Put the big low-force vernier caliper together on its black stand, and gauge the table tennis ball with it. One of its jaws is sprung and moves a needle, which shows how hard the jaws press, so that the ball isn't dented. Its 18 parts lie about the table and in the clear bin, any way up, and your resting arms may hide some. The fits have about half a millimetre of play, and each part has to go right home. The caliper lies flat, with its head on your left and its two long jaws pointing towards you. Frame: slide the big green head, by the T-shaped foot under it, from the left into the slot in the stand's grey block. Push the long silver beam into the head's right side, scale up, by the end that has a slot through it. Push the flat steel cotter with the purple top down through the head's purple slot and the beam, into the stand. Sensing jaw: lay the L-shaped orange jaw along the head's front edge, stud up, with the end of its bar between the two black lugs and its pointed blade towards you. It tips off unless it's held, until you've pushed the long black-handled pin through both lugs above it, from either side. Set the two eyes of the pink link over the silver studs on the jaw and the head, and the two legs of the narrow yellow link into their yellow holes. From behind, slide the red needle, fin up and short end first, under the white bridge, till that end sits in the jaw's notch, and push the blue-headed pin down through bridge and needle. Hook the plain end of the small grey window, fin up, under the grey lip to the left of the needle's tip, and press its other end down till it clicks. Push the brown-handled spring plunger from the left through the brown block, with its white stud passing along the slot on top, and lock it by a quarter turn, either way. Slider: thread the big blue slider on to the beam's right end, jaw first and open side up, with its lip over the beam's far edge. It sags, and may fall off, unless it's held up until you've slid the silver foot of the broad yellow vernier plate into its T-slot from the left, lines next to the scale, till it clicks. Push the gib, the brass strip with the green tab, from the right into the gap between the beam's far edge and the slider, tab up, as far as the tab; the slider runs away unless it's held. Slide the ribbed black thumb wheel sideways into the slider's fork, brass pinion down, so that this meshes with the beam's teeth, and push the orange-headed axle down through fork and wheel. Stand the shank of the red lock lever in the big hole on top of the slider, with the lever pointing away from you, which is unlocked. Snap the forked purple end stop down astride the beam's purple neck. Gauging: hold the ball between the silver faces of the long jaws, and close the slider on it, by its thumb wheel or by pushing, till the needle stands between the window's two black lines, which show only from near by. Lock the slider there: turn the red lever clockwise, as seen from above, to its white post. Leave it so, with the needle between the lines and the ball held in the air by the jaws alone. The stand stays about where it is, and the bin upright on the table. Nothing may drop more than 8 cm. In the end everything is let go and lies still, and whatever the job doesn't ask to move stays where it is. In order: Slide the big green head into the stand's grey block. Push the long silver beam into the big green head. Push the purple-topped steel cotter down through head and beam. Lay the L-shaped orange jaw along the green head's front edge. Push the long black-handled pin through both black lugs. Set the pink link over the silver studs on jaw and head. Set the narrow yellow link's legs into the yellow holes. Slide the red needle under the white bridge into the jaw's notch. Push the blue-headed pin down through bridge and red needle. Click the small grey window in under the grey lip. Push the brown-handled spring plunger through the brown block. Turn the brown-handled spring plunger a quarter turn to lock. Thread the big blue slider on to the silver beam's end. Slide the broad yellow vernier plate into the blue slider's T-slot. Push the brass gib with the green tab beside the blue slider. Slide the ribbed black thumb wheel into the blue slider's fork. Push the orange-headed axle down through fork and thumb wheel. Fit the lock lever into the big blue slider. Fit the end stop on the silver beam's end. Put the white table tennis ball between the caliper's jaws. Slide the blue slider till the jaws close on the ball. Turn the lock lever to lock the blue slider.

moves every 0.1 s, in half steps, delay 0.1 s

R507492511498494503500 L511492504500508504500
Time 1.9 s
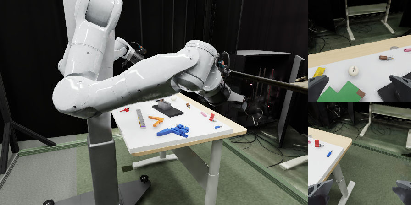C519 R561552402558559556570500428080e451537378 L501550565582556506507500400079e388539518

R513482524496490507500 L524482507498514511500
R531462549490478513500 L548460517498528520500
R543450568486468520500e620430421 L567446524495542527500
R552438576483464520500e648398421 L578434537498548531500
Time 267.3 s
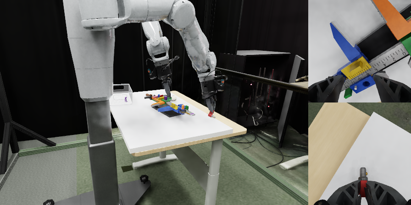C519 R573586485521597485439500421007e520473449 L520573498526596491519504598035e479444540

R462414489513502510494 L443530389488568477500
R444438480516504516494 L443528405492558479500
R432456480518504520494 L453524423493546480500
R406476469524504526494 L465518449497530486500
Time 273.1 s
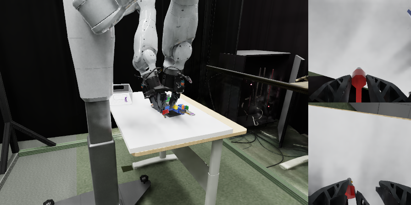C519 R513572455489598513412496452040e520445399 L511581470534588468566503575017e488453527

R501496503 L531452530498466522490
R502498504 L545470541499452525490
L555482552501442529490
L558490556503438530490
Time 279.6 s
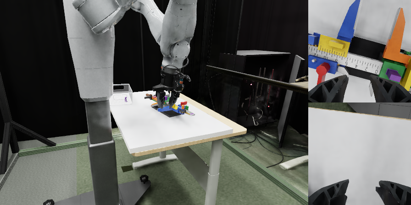C519 R513572456490599512412497453040e520444399 L522572514503600498425504566027e476447546

L385498578487450499500e402472581
L386498576486450501500e393478573
L385498578486450503500
L388498577485448502500
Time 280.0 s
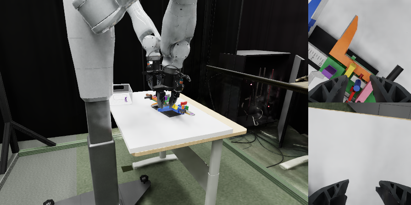C519 R513572456490599512412497453040e520444399 L499571530506599489406510533027e455442563

L388498577485448502500
L388500577485448502500
L394502576484448504500
L394504576483448506500
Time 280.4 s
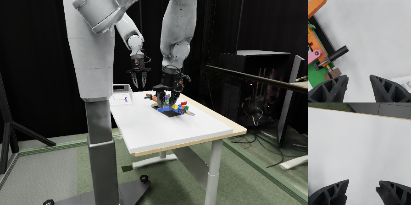C519 R513572456490599512412497453040e520444399 L476572546509598481400509496027e428442572

L405518573487454506500
L414532570490460505500
L431542552490468505500
L445548541492474505500
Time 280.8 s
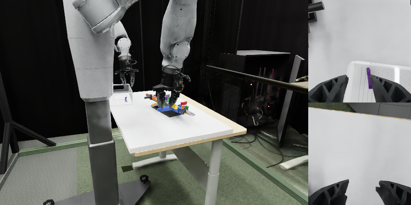C519 R513572456490599512412497453040e520444399 L458576560513596474406503465027e416441572

L467542520496486502500
L484532504498494503500
L497516498
L501504498
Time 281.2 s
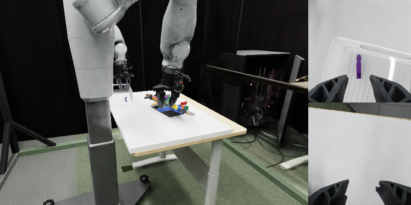C519 R513572456490599512412497453040e520444399 L452583564513595473410500456027e414446574

L502502501
L501502498
L501500498
hold
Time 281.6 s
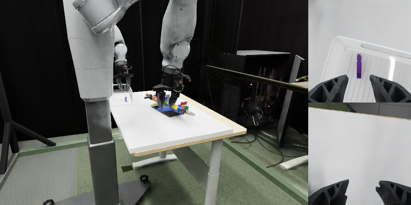C519 R513572456490599512412497453040e520444399 L452583564513595473410500456027e414448575

hold
L503514495
L503530490
L505540487
L507544488
L506534490
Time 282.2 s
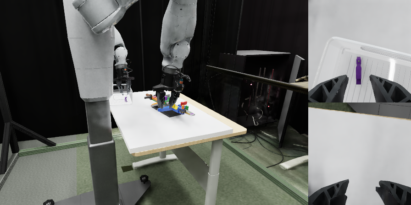C519 R513572456490599512412497453040e520444399 L452589562513595473410500456027e413453577

L502522492
L502510497498500499489
L501504498500500500489
L502502501500500500494
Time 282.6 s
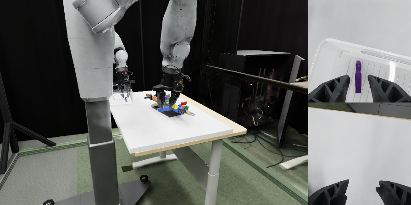C519 R513572456490599512412497453040e520444399 L453593561513595472410500456020e411458578

hold
hold
hold
L501502498500500500483
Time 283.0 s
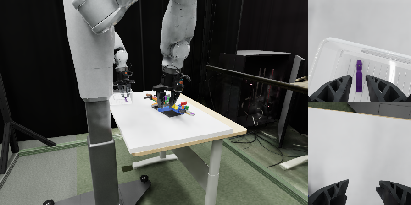C519 R513572456490599512412497453040e520444399 L453593561513595472410500456017e411458578

L501500498500500500483
L500500500500500500494
L500500500500500500494
L498500499500500500494
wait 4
R499500502501510503500 L499484502
R497502505501520505500 L498470503
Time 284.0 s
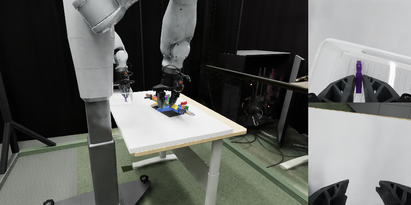C519 R513571456490599513410497456040e520445398 L452593561513595472410499456007e412455577

R496506511501540510500 L499438509
R492508516500556516500 L497414510
R489508522499566521500 L499410509504504498494
R488508523500572523500 L502418504505508496494
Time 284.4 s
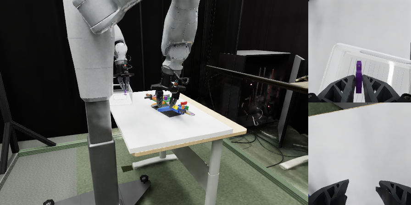C519 R512572459486598517401487493040e521450394 L452577562513595472410500457007e416442572

R488510523498572527482 L510440487506520494494
R489510522495572527482 L516456477510528492494
R491510523493570526490 L527474455513544489494
R490510524492570528500e505542484 L537488443519558488494
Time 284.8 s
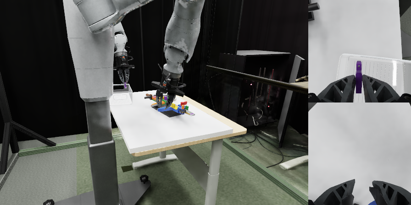C519 R510574463479595523413471540024e522457391 L454569559513596476404506473007e417432566

R491510523491570530500e505542487 L543494428519568488494
R488510523490570532500 L542496423518572490494
R491510523488568532500 L543498421515572490494
R491510523488566532500 L540498421516574493494
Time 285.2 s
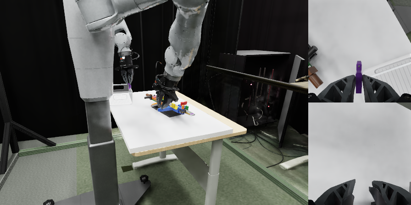C519 R508575469470591530461459583023e523464389 L463567544511598485406515530007e425431565

R492512521485566533500e504534498 L540500421513576494494
R490512520484566535500e503540495 L541500420511576493494
R489510522483566536500 L542500423508576491494
R489510522482564538500 L538500420503576490494
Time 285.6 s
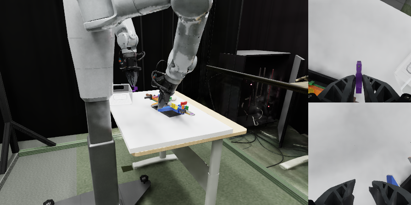C519 R506577473465587536510466593023e524469390 L471567531509599490432514572007e437432564

R491510523480560537500 L539500423503574488494
R490512520480556537500 L540500421500574484494
R492510516484546530500e500540493 L540500421497572477494
R496510511486538524500e497538489 L540500426495570474494
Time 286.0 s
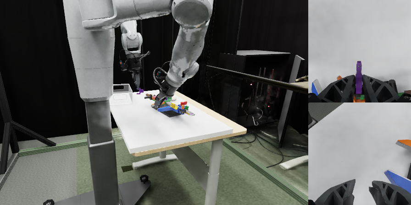C519 R504578477459582540556488582023e525474391 L479567516514598485482517597007e452433558

R494504510491526518500 L536502428497566470494
R496504507496516511500 L538502432496560467494
R499502502497508505500 L532514435496554467494
L530526443496546467494
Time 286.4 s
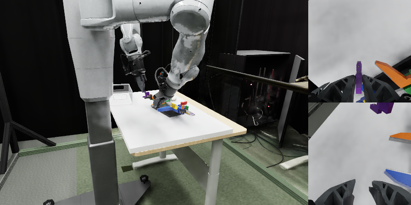C519 R504579479457579543570499572023e525478390 L488568501527592473533517593007e463436553

L522550448497540470494
L523566453498536468494
L514572462498528476494
L510570468500522481494e562588455
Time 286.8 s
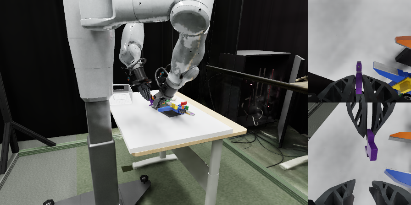C519 R504579479457579543570500571023e525478390 L494577491540583462562507578007e477449546

L508550479501514487494e542562465
L505534487501510491494
L506516494500504496494
L503506499
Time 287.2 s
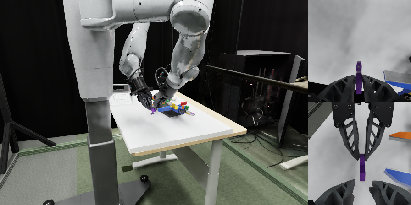C519 R504579479457579543570500571023e525478390 L495586487543580457570501572007e485461541

hold
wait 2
R491510507498500499500
R486520512497500498500
R480528518
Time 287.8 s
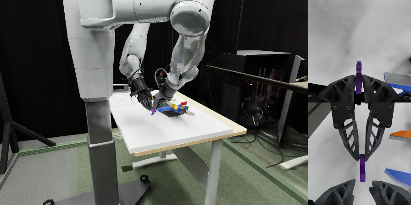C519 R503581479457580542570500571023e525479391 L495586487543580458570501572007e485461540

R481532519498498499500
R485526514
R489516510
R495508504500500500493
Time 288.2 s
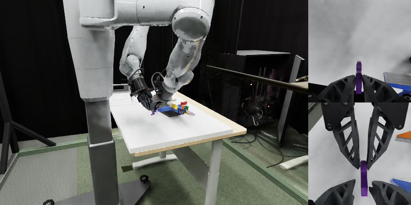C519 R500586482457581541570501571023e526482396 L496586486543580458570500572007e485461540

R498504503500500500493
R501500503
hold
hold
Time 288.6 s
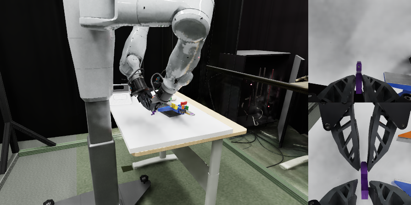C519 R499587483457581541570501571017e526483397 L496586486543580458570500572007e485461540

hold
R500500500501500498483
R500500500501500498483
R500500500500500500493
R500500500500500500494
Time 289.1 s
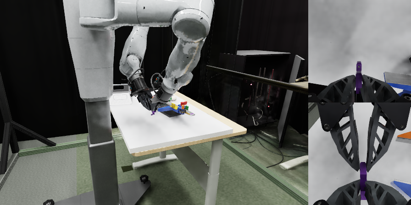C519 R499587483458581541570500571007e526483397 L496586486543580458570500572007e485461540

R500500500500500500494
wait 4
L500500500500500500514
hold
L500500500500500500511
hold
hold
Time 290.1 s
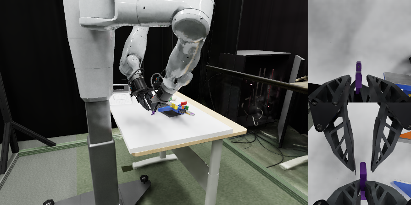C519 R499587483458581541570500571007e526483397 L496586486543580458570500572020e485461540

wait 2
L494490506
L488480512
L481464519506500506500
L475454522512500512500
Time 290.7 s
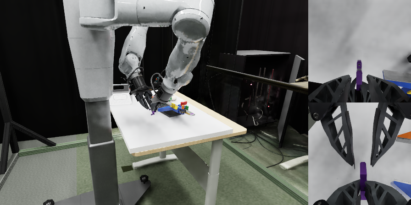C519 R499587483458581541570500571007e526482397 L494584488542581459570500572020e484457540

R500484500 L478450517523500523520
R501468498 L482454510533500534520
R513440498502492489494 L495456497528504526511
R524420498504486481494 L499464495523504521500
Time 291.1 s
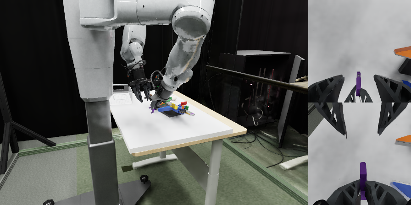C519 R499582482458582540569500572007e526480395 L488576493524594476568501573038e479441536

R537422501508480475494 L499478497515504514500
R545436499507476469494e489464472 L505484496509504508500
R556456496508468460494e491472480 L501492498504500505500
R565470497507462453494 L505496496
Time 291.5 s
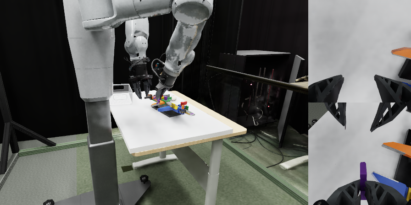C519 R509568482471588537551481584007e525470391 L487572493513598486570500572039e476434530

R572486492503454448494
R576494490500450446494
R577498488495448446494
R575498487492448446494e501484510
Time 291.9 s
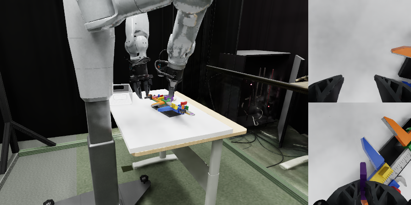C519 R523567480493594532513469594007e524464392 L487572493514598486569500572039e476433530

R574502489488448451494e503490514
R571506491486450454494
R563518491485458458494
R553528490486466466494
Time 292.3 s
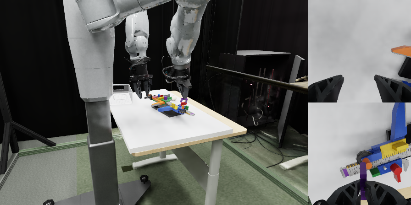C519 R539567478517595526467481592007e525461396 L487572492514598486569500572039e476433530

R538546490487472476494
R528560491488478481494
R511552493492488490494
R500538496e507532509
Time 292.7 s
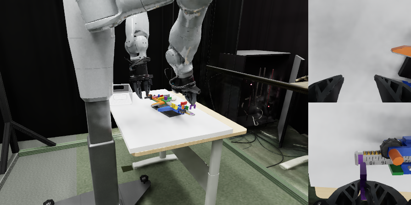C519 R548577477530593522447497585007e527463403 L487572492514598486569500572039e476433530

R498520499e504522498
R497508498
hold
hold
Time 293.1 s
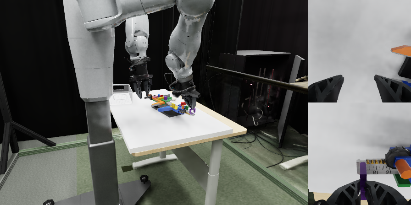C519 R548579476530593522447497585007e528466404 L487572492514598486569500572039e476433530

hold
R499502502499500497494
R499504502
R496508502
R500508500
R500510500
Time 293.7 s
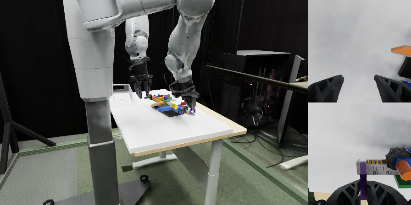C519 R548580476531592522447498585007e528466404 L487572492514598486569500572039e476433530

R500510500
R498510499
R498510499
R498512499
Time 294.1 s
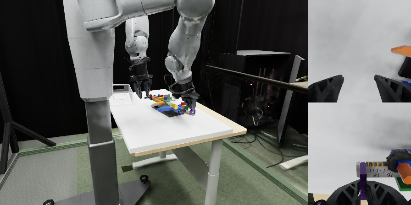C519 R548581477531592522447498585007e528467405 L487572492514598486569500572039e476433530

R500514500
R498514499
R498512499
R498512499
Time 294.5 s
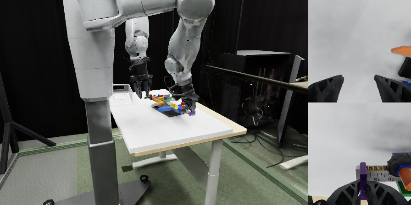C519 R548583477531592522447498585007e528468406 L487572492514598486569500572039e476433530

R498512499
R498508499
R499508497
R499508497
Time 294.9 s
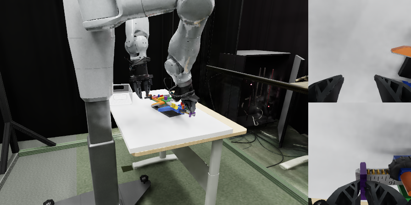C519 R548585477531592522447498585008e528469406 L487572492514598486569500572039e476433530

R498506499
R500500500
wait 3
R500504500
R500506500
R500506500
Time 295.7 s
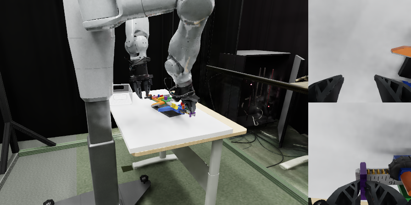C519 R548585477531592522447498585008e528469406 L487572492514598486569500572039e476433530

R498506499
R500500500
hold
hold
hold
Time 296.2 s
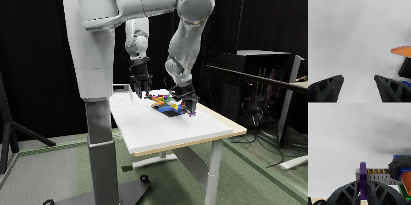C519 R548585477531592522447498585008e528469407 L487572492514598486569500572039e476433530

R500500500500500500514
hold
hold
R500502500500500500491
R500502500500500500490
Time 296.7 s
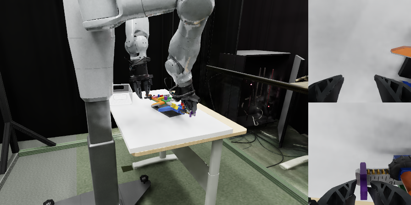C519 R548585477531592522447498585016e528469407 L487572492514598486569500572039e476433530

R500500500500500500494
hold
hold
hold
R498502499500500500511
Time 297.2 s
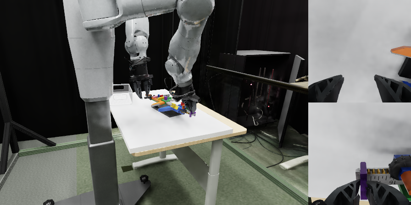C519 R548585477532592522447498585010e528469407 L487572492514598486569500572039e476433530

R498502499500500500511
R498500499500500500507
hold
hold
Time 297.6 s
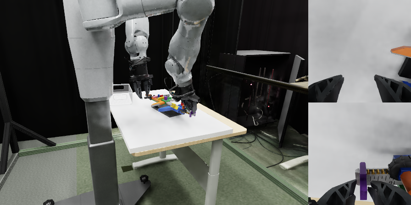C519 R548585477531592522447498585020e528469406 L487572492514598486569500572039e476433530

hold
R498490496 L508498514
R492476493 L516496528
R491458483495500509500 L535494566501498498519
R489446472487500518500 L546494591501496498519
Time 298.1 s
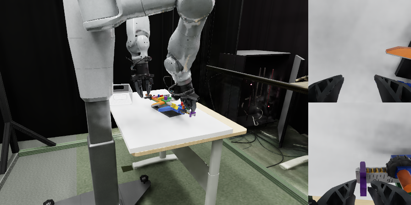C519 R545581475527594519447498585020e528466405 L490571497513598485570502571047e473432533

R503446472485500521520 L560496613502494497510
R508454475484500523520 L562498621500494496500
R513468482488502516511 L565500628500492496500
R512478491494500510500e497496493 L564502627501492498500
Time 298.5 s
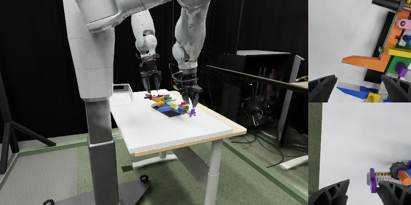C519 R545573468512599508447499585039e526460402 L503570520516597484568501573057e469432541

R505490496e500504493 L565502625501494498500
R504496500 L563502624501494498500
L563504624499494497500
L562506621
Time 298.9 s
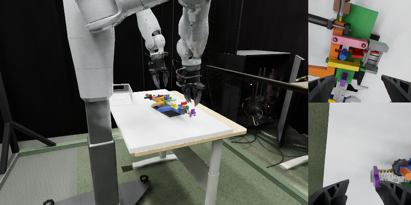C519 R546571468509599507447499585039e526460401 L514570541517597484566501575057e468436547

L555518615501496498500e522550522
L552526604501494498500e525560520
L537546585
L532560571
